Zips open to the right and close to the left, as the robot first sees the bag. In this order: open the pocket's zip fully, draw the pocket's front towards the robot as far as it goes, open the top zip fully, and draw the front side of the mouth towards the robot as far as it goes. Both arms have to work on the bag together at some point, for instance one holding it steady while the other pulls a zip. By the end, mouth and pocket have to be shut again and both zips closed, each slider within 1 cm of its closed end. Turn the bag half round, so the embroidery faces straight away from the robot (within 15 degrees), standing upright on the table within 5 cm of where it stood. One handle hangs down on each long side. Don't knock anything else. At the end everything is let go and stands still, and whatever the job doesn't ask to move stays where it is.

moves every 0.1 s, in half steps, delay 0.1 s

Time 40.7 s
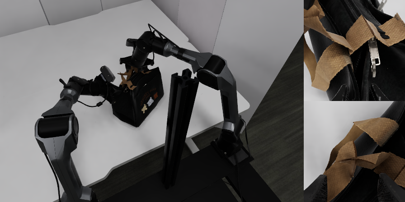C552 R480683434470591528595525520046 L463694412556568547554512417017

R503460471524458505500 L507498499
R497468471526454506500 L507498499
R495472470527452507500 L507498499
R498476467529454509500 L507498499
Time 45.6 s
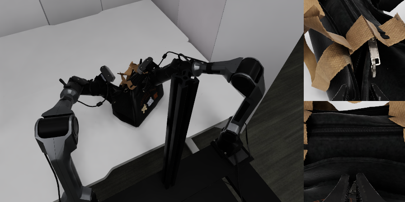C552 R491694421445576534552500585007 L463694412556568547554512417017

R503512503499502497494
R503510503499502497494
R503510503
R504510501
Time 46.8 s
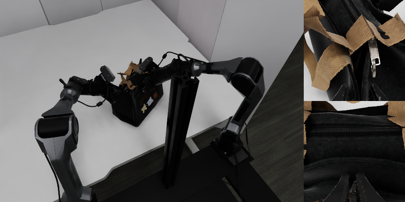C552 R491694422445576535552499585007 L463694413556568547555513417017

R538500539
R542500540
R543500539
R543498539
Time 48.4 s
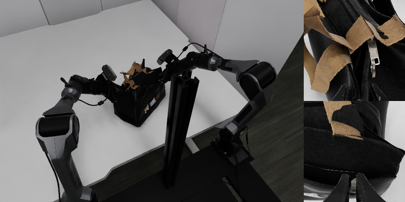C552 R510692430443575532554505584007 L466693413559567545552511415017

R536506497507494492494 L462506513500492504490
R536506497507494492494 L460506514500492504490
R538506496507494492494 L460506514500492504490
R536506495507494492494 L460506514500492504490
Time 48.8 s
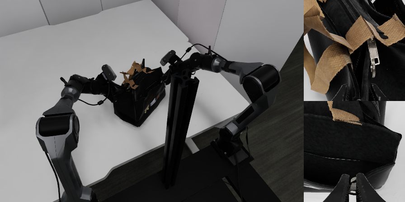C552 R513692428443575532554506584006 L466693413560567545551511415017

R536506495507496492494 L458506513500490504490
R536504497507496492494 L455506515502490505490
R530504499507496492494 L455508516501488507490
R527502502507496492494 L454508518501488507490
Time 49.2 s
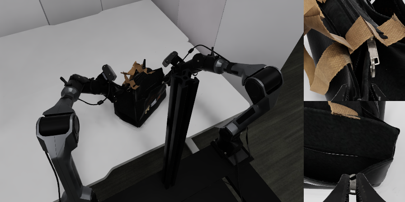C552 R515693427443575532554505584006 L466693412561567543550510414017

R525502503507496492494 L454508518501486507490
R522502504507496492494 L454506518502488505490
R522500504507496492494 L454508518500488504490
R522500504507496492494 L454508518500488506490
R522500504507496492494 L452508517501486507490
R520500504509496493494 L452508517501486507490
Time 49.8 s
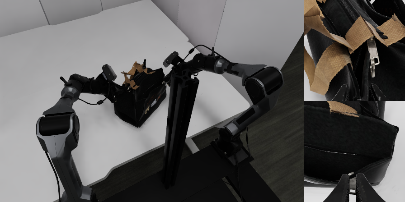C552 R516693427443576532554505584006 L466693412561567543549510413017

R520500504509496493494 L452508517502486505490
R527500502507496492494 L455508516500486504490
R532500502507496492494 L453508516500486506490
R537500500509496493494 L453508516500486506490
R540498501509496493494 L452508517502486505490
R537498504509496493494 L451508519501484507490
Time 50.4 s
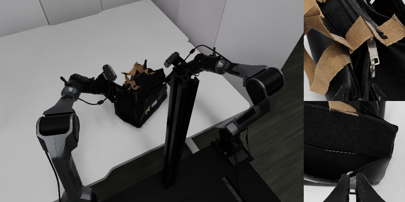C552 R517693426443576531554506584006 L467693412562567541548509413017

R532498506509496493494 L446508522501482507490
R529498509511496494494 L444508523501482507490
R526498510514498493494 L444508523501482507490
R526498510514498493494 L442508522501482507490
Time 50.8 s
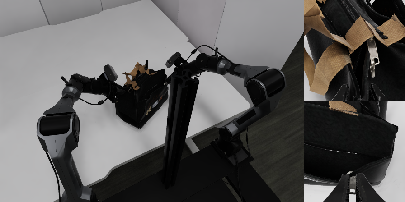C552 R518693425442576530553507584006 L468693412563566541547509412017

R525496512512498492494 L441508524501482507490
R525498512512498492494 L441508524501480507490
R525498512512498492494 L441508524501480507490
R525496514514498493494 L441508524501480507490
R504498521512498492494 L446508522501480507490
R486498529512498492494 L450508519501480507490
R469498535514498493494 L452508517501480507490
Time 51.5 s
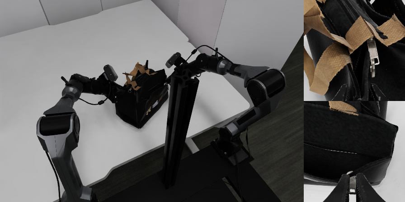C552 R518693426443577530554507584006 L468693412562567541547509412017

R457496537513496494494 L460508514501482507490
R454498535510496496494 L468506511502484505490
R451498532508498497494 L471506508502486505490
R447498530507498499494 L481506505500488504490
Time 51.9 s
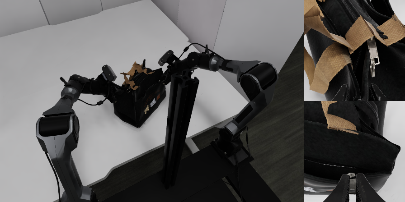C552 R511693430445577532553503585006 L466693412560567543550511414017

R443498529507498499494 L488504502501490503490
R445500502507496499494 L490504504501490503490
R447500477505496498494 L489504506499490502490
R448500458 L493500506501494503490
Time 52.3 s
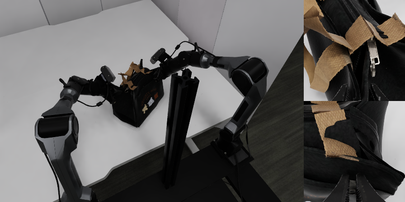C552 R503694434446577534554501584006 L464694412558568545553511416017

R444498445 L495500507
R443498443 L496500505
R444498441 L498498506
R446496440 L498498506
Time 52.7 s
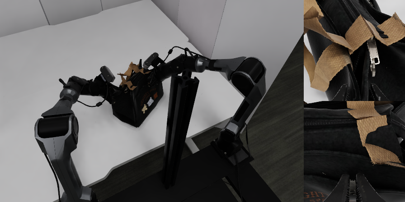C552 R496694427447577534554500584006 L463694412557568546553511416017

R450496437 L500498504
R456494433 L500496504
R461494431 L500496504
R469494432 L500498504
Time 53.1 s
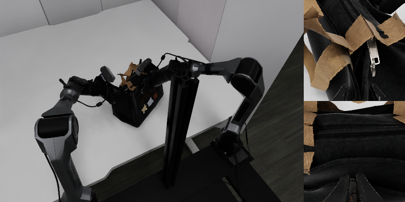C552 R489694418447577535555499584006 L463695412556569546553512416017

R473494433 L500496504
R474494436 L503496503
R483494452499494502494 L503496503
R485492462 L501496503
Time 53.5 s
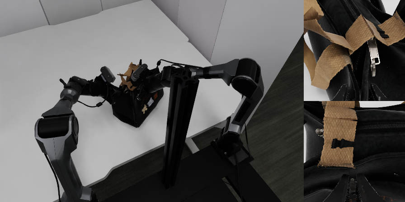C552 R486694411447577536555499583006 L463695412556569546554512416017

R483492461502494501494 L501496503
R483492457501494503494 L501496503
R481492456499492502494 L501496503
R481492456499492502494 L501496503
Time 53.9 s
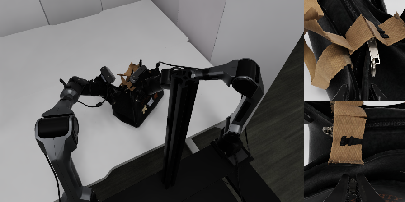C552 R485694409448577537556498583006 L463695412556569546554512417017

R479492455499492502494 L501496503
R479492455499492502494 L501496503
R482492465499492502494 L501496503
R483492467499490502494 L501496503
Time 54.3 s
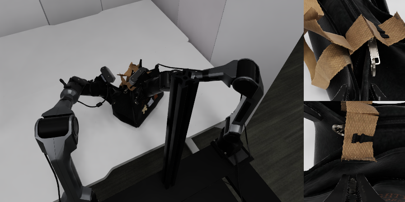C552 R485694407448577537556498582006 L463695412556569546554512416017

R483492467499490502494 L501496503
R483492467499490502494 L501496503
R483492467499490502494 L501496503
R483492467499490504494
R483492467499490504494
R483492467499490504494
R481486462499490502494
R480480458499490504494
R480482460499490504494
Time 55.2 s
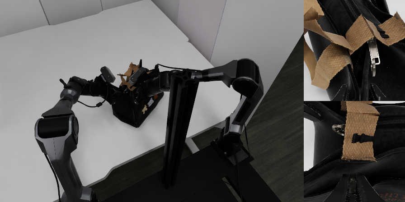C552 R485694407449577538557497582006 L463695412556569546553512416017

R479482461500488504494
R478482463500488504494 L499498504
R478484463500488504494 L497498503
R478484463500488506494 L497498503
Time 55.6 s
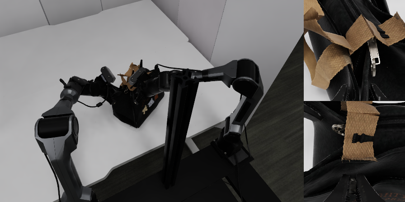C552 R485694406450578538558497582006 L463695411556569545553512416017

R476484463500488506494 L497498503
R476484463500486506494 L497498503
R476484463500486506494 L497498503
R484488476500486506494 L497498503
R490494487500488506494 L497498503
R491492486500488506515 L497498503
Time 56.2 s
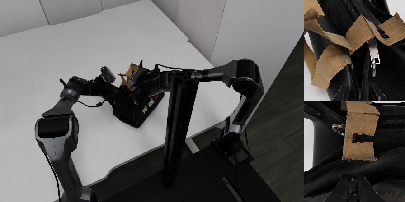C552 R485694406450578538558497582006 L463695412556569546553512416017

R490492483500488506515
R490492481500490504510
R489482485502490505500 L499510491
R488482487502492505500 L499510491
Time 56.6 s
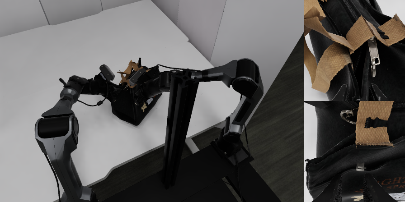C552 R485695406449578535556499583019 L463693414556567549556512418017

R488482487504492506500 L499510491
R497464486497502507500 L499510491
R506446485492512510500 L499510491
R509442493482524512500 L501508492
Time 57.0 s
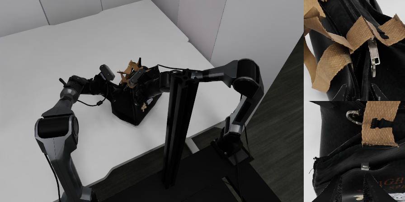C552 R485694404448578534555500583020 L463693414556567549556513418017

R510448502478534513500 L500508494
R509458510476540512500 L500508494
R510462513474542511500 L500508494
R510462517474542511516 L500508496
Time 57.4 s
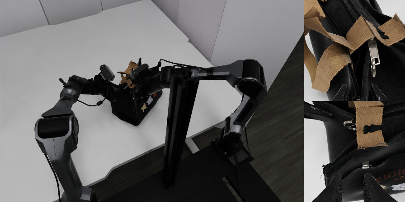C552 R485688403448579534568513572020 L463693413556568548556513418017

R508464518474542511516 L500508496
R506468522474542511508 L500506496
R505472526474542511500 L499506497
R503478529475542509500 L501504498
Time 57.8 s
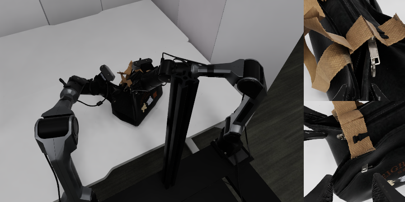C552 R485682405450580533580528554036 L463693413556568548555513418017

R503482531473542509500
R502482533473542509500
R499482534473540509500
R498484538473540509500
